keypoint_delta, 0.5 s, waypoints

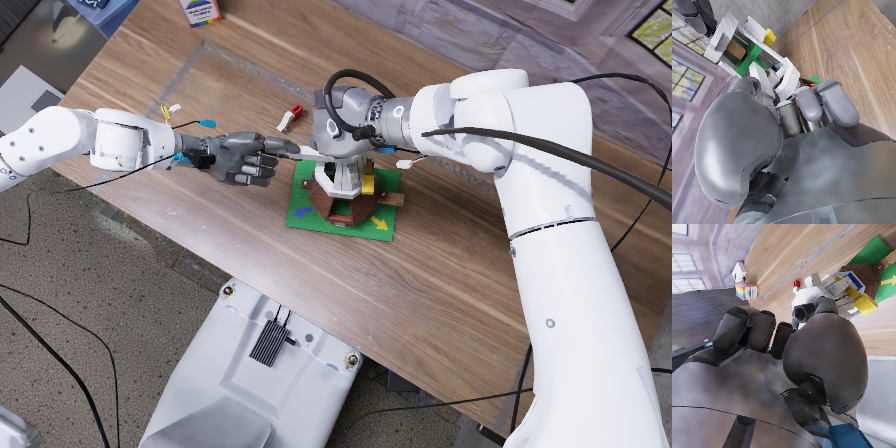R 18 615 286, 15 87 48, 97 -3 -25, 39, tips -39 -142 238, -37 -191 240, -13 -152 139, 9 -147 136, 26 -157 126. L -70 713 295, 99 -5 -14, 5 100 1, 24, tips -35 142 237, -34 174 237, -12 143 142, 9 141 144, 23 151 131. Camera 956, 0 97 23, 100 0 0

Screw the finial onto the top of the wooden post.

R497501501495500501503500499t500500500i500501500 L500500500499476500501524500i500500500m500500500
